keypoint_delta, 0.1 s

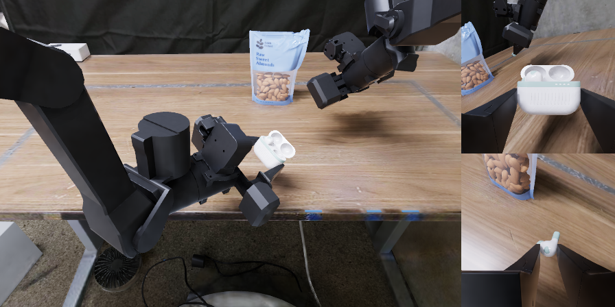R 226 298 555, -21 77 61, 88 -12 46, 15. L 53 294 341, 80 14 59, 55 24 -80, 57. Camera 376, -1 65 76, 100 2 0

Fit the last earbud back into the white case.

R479473478507521470487515480 L500500500479490532523509468
